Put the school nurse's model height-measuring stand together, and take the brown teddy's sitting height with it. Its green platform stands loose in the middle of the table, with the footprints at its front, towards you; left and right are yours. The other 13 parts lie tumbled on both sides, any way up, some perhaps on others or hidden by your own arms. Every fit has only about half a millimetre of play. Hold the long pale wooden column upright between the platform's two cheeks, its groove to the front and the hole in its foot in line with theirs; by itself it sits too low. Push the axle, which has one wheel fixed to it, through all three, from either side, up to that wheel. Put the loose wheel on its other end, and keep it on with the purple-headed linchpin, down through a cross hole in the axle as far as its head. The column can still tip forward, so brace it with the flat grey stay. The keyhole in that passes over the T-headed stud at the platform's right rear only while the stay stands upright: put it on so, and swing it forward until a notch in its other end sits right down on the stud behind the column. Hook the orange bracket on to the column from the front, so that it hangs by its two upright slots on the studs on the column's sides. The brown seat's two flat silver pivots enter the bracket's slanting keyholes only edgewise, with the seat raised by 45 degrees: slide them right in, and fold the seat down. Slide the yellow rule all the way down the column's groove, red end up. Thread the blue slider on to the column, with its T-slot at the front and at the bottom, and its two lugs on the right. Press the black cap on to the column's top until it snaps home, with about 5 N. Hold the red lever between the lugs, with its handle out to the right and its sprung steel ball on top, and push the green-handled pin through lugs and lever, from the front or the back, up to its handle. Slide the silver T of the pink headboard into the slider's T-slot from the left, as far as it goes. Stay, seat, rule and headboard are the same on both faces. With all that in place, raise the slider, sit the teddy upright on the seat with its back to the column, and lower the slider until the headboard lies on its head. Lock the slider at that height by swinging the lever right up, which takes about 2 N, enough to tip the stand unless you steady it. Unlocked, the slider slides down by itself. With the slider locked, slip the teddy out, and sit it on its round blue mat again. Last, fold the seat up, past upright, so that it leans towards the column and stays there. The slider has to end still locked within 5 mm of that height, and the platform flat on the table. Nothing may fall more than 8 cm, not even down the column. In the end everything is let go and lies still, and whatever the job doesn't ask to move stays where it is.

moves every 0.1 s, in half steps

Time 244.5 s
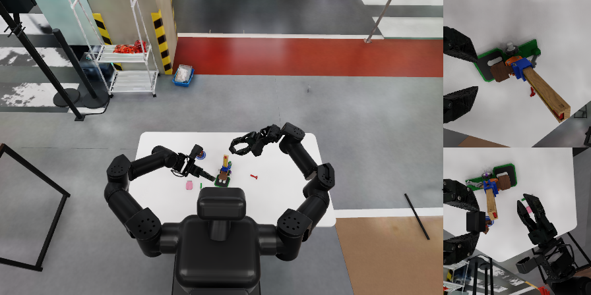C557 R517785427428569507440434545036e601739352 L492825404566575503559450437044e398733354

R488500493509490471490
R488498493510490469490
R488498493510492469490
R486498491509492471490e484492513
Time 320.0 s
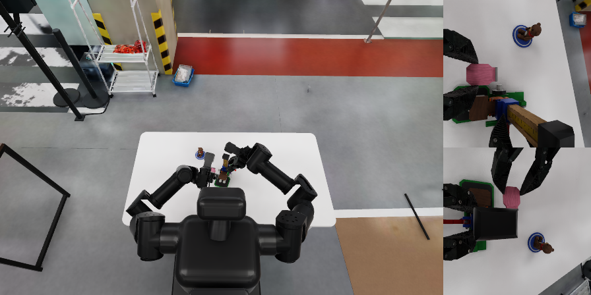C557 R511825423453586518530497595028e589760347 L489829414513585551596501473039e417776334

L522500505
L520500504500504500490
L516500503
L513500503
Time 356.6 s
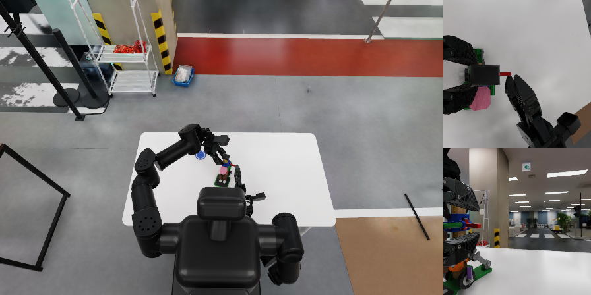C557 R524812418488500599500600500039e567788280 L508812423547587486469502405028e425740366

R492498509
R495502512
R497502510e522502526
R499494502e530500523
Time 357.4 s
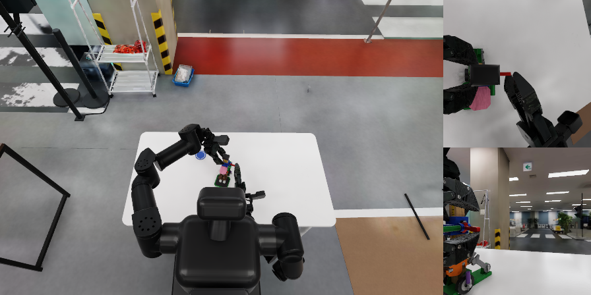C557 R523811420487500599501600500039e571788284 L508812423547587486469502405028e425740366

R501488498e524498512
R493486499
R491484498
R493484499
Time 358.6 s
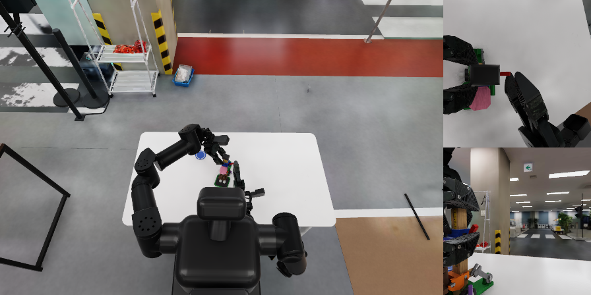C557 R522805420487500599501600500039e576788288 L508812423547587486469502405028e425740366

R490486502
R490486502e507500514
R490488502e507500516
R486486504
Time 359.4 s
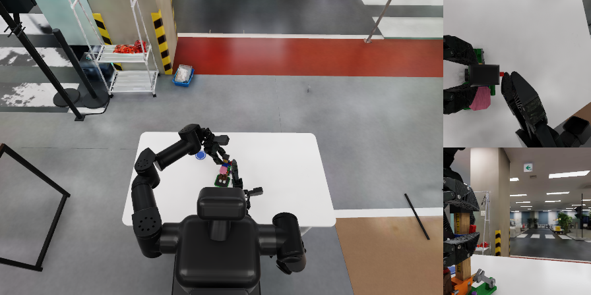C557 R519802421488500599501600500039e576788291 L508812424547587486469502405028e425740366

R482490503
R483492504e499500517
R485494503e502500520
R492496504
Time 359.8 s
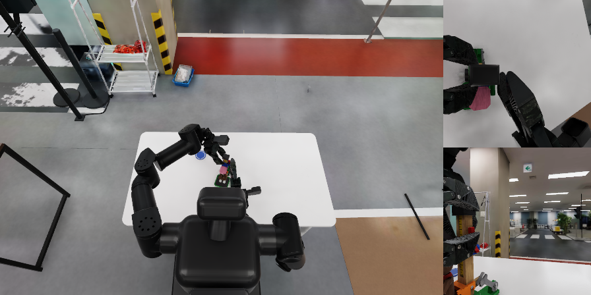C557 R517801422488500599501600500039e575788294 L508812424547587486469502405028e425740366

R497498500
hold
hold
R497498500
R497498500
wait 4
R504498498
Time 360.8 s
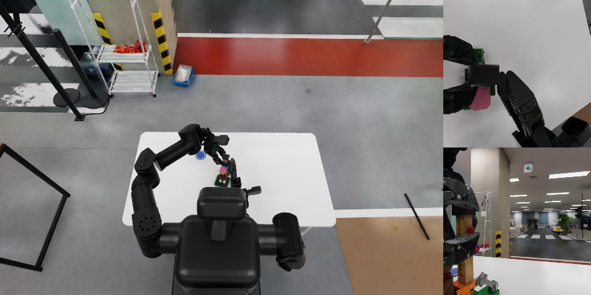C557 R517801422487500599501600500039e576788294 L508812424547587486469502405028e425740366

R511500496
R515500494
R521504497
R520504498
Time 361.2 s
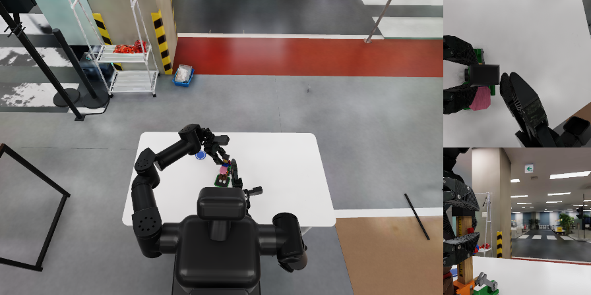C557 R518801421486499599500600501039e578788293 L508812423547587486469502405028e425740366

R514504502
R509502502
R507502501
R507502501
R507502501
R507502501
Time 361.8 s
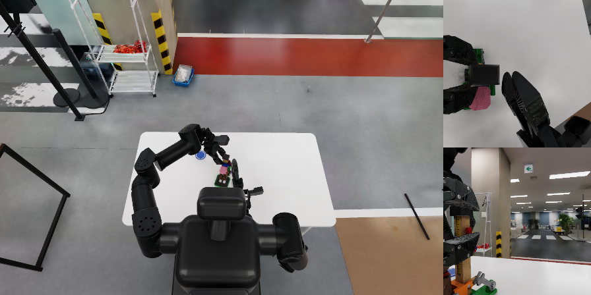C557 R519801421487499599500600501039e578788293 L508812423547587486469502405028e425740366

R504502501
hold
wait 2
R500504500
R498508499
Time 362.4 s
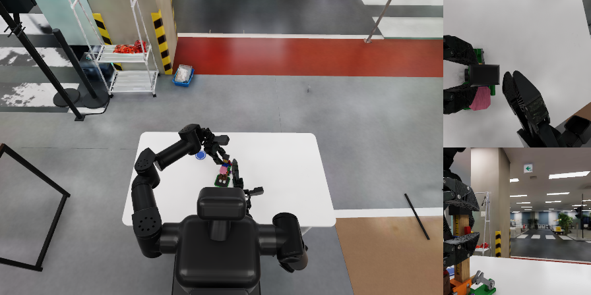C557 R520802421487500599501600500039e578788293 L508812423547587486469502405028e425740366

R494504500
R490498502
R487494503
R485494503
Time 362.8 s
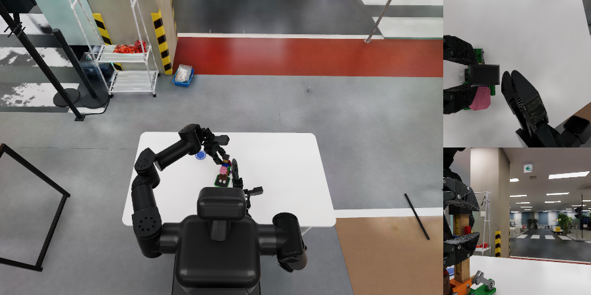C557 R519802422488500599501600500039e577788293 L508812423547587486469502405028e425740366

R483496501
R482494503
R486496501
R492496501e502500510
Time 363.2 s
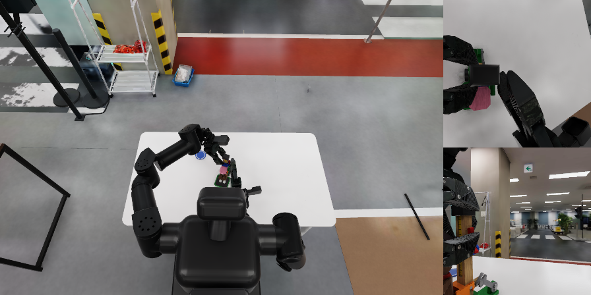C557 R517801422488500599501600500039e576788294 L508812423547587486469502405028e425740366

R494500500e505498509
R493498499
R494498498
R494498498
R496498499
R496498499
R501498498
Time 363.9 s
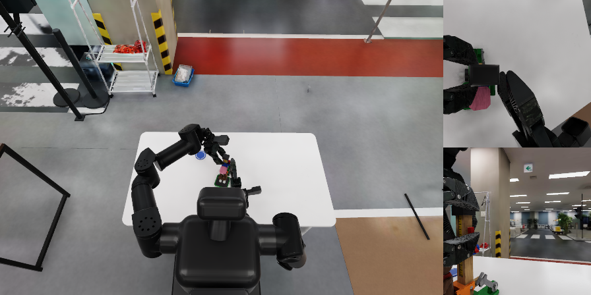C557 R517801422488500599501600500039e577788295 L508812424547587486469502405028e425740366

R508500496
R514500496
R521502497
R521502500
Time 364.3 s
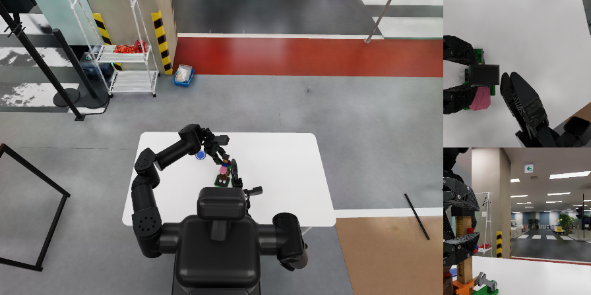C557 R519801421487500599501600501039e579788294 L508812424547587486469502405028e425740366

R514502502
R507502501
R507500501
R507500501
R506500502
R504502501
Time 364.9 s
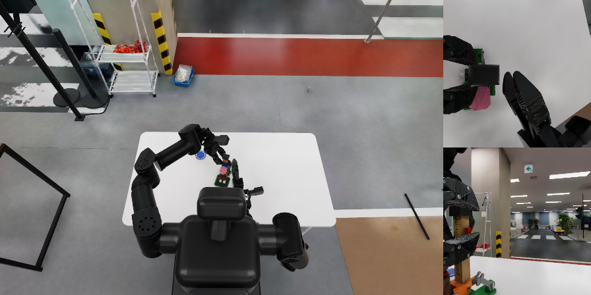C557 R520801421487500599501600501039e579787294 L508812424547587486469502405028e425740366

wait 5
L500500500500500500514
L500500500500500500509
L500500500500500500507
hold
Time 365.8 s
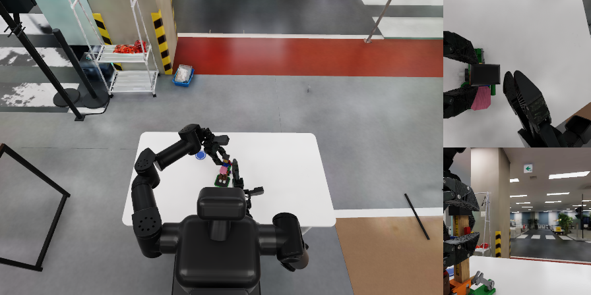C557 R520801421487500599501600500039e579787294 L508812423547587486469502405035e425740366

hold
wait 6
R499500492 L495486503
R499500483 L488472505
R505492473 L473450504501496498500
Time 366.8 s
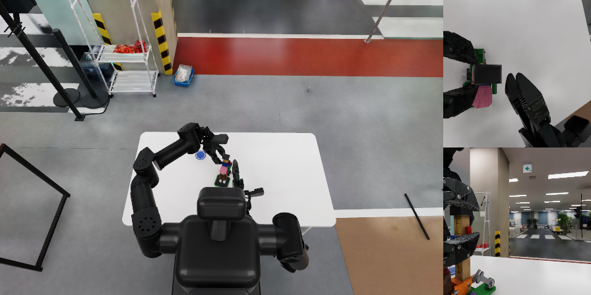C557 R521801419488500599500600500039e580787292 L506808424547587486469501405035e423738366

R513490466 L463438500501494498500
R509494476 L473456501
R516488487 L474472481503490497510
R525476489 L462478458502482494510
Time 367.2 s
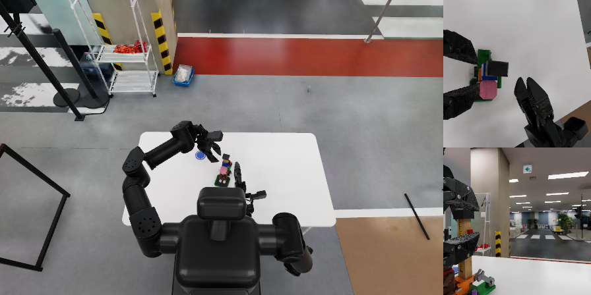C557 R524799415487500599500600500039e583786289 L499801421549587491476503403040e414735363

R529478490 L461478457502484494508
R522484492 L466482450502484494500
R515488494 L465484445504478493500
R511490496 L461486444504478495500
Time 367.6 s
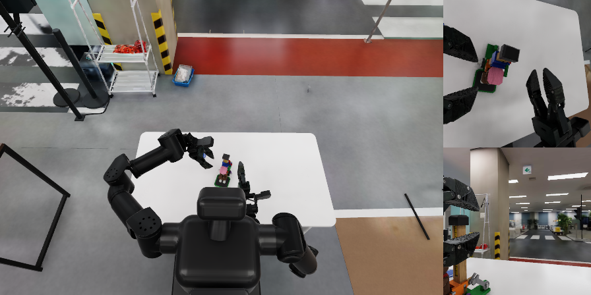C557 R527796414487499599501600501039e588784288 L492798414553585499490506401045e400736354

R507494498 L462486442502476494500
L462486439504474493500e439520430
L467490452505480494500e454518440
L473492451504476493500
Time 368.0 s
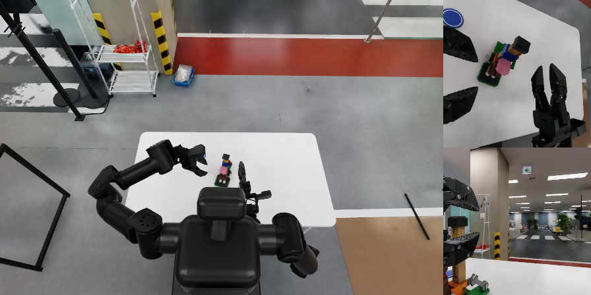C557 R528795414487499599501600501039e588784287 L484795402556582513510509401045e387739341

L467494446503468490500
L468498447505466491500
L475504455505466491500
L488510464505466491500
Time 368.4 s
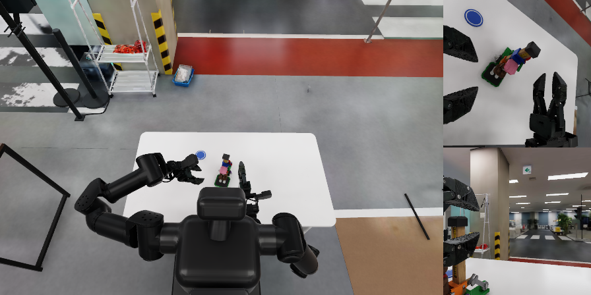C557 R528795414487500599501600500039e589783287 L478795393556577531536511407045e379740328

L495516472504466493500
L510522482503466490500
L518526491503464490500
L529536496502466488500
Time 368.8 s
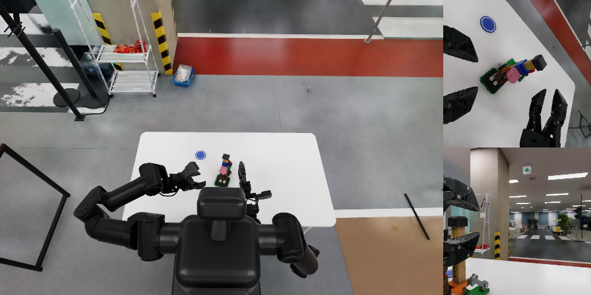C557 R528795414487500599501600500039e589783287 L480799392550572548560511421045e380746322

L539540504502468488500
L546550510501468490500e552592497
L550552518501466490500e567598498
L535534511501478493500
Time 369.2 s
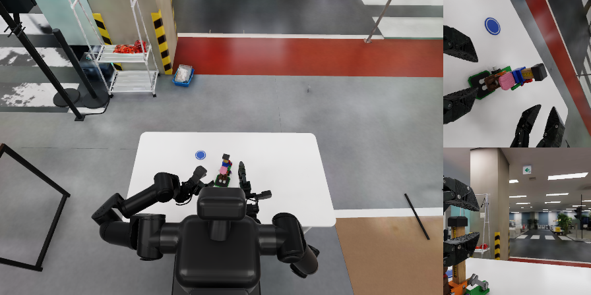C557 R528795414487500599501600500039e589783287 L487806396542567561576509436045e388761321

L534534513500482494500
L538538529502476494500
L543540520501480493500
L542540522501480493500
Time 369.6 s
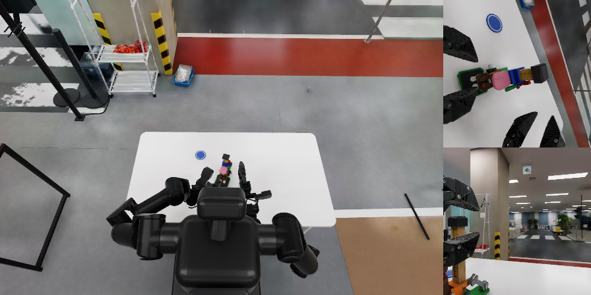C557 R528795414487500599501600500039e589783287 L496813401535564568586507450045e400773321

L541540526501478493500
L540540521500480494500
L524526512498488499500
L517520511498494499500
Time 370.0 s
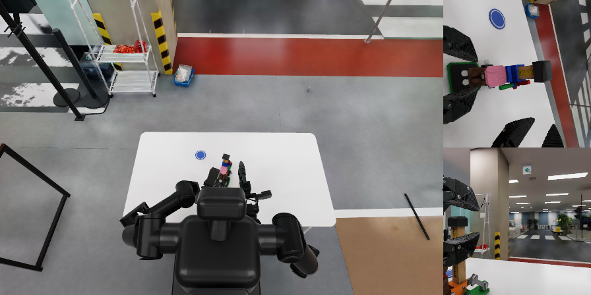C557 R528795414487500599501600500039e589783287 L502819405529563572591504460045e410780321

L511518517
L511518517501496498500
L510514516
L508512512500496500500
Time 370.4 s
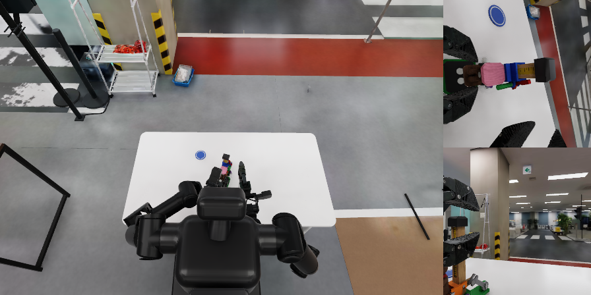C557 R528795414487500599501600500039e589783287 L505823408528562573592503462045e413781321

L505508512
L505508512
L503510513
L503510513
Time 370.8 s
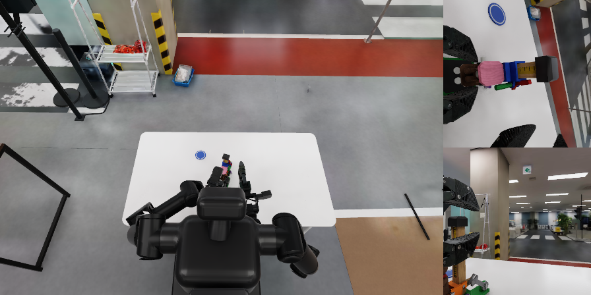C557 R528795414487500599501600500039e589783287 L506824410527562573593503463045e415782322

L502506510
L502502504
hold
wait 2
L502504510501502498500
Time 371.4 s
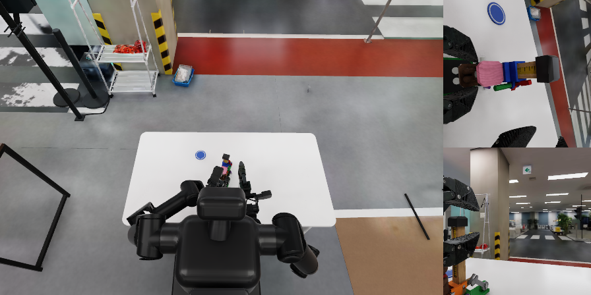C557 R528795414487500599501600500039e589783287 L506825411528562573593503462045e416782323

L505510512501506498500
L503512513500506500500
L501512511500506500500
L499506510
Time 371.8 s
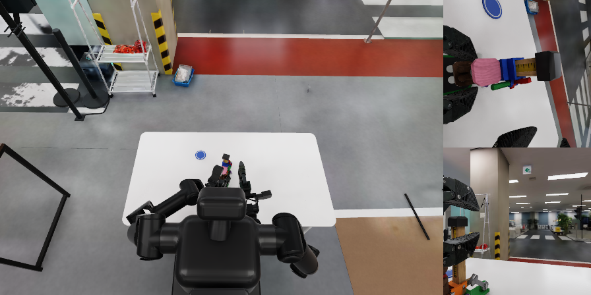C557 R528795414487500599501600500039e589783287 L507827413532562572591502458045e415781324

L499508510
L505508509
L506506508
L503504505
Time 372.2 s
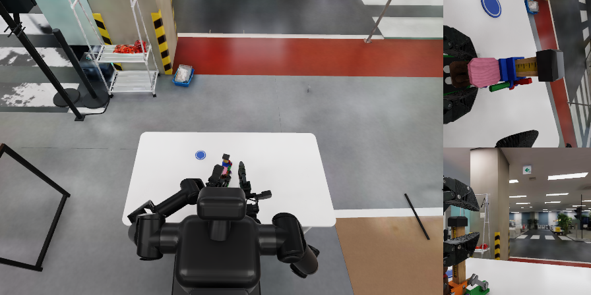C557 R528795414487500599501600500039e589783287 L508828414531562572591502458045e416781325

hold
L500500500500500500460
L500498500500500500460
L500500500500500500463
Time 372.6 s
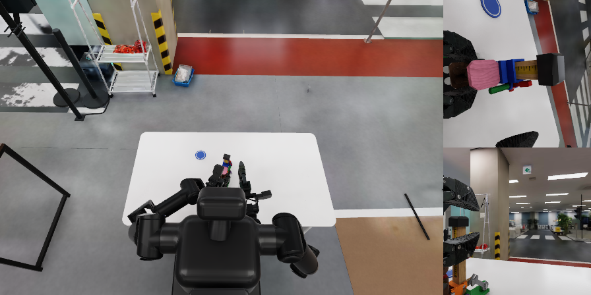C557 R528795414487500599501600500039e589783287 L508828415531562572591503458036e416781325

L500500500500500500464
L500500500500500500464
L500500500
hold
L500500500
hold
L498502493
L497502487
L497502482
L497502479
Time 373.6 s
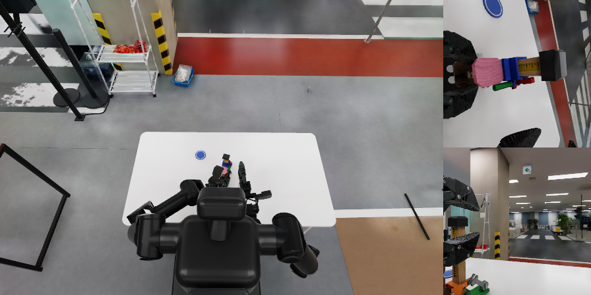C557 R528795414487500599501600500039e589783287 L508829412531562572591503458036e415781324

L493504471
L491504467
L494502476
L495500481
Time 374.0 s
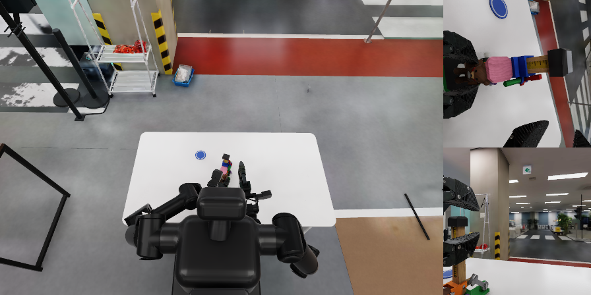C557 R528795414487500599501600500039e589783287 L506829408531562572591503458036e413781321

L493500481
L496502483
L496500486
L494500485
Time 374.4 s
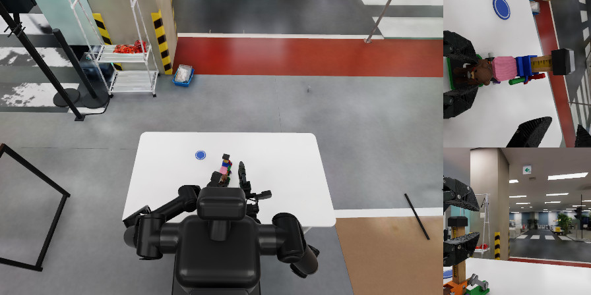C557 R528795414487500599501600500039e589783287 L506829405531562572591503458036e412781319

L494500485
L496500486
L500498494
L503498500
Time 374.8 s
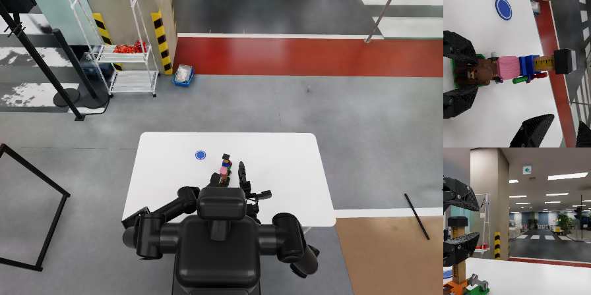C557 R528795414487500599501600500039e589783287 L505829403531562572591502458036e411781318

L503498503
hold
hold
hold
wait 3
